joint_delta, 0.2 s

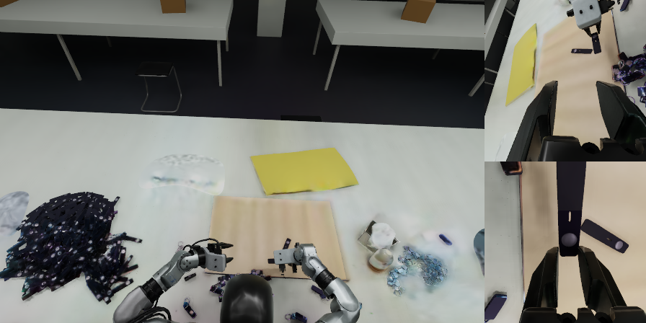R joints -66 -58 52 2 -3 26 67, 330 -152 62, 21 20 -96, 97 11 24, 17. L joints -40 91 -20 -30 -41 4 -36, 275 75 218, 42 -79 -45, -77 -5 -63, 37. Camera -101 22 1073, 68 4 -73, 8 -100 2

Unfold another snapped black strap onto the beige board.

R473503562549441553551483 L500500500500500500500501
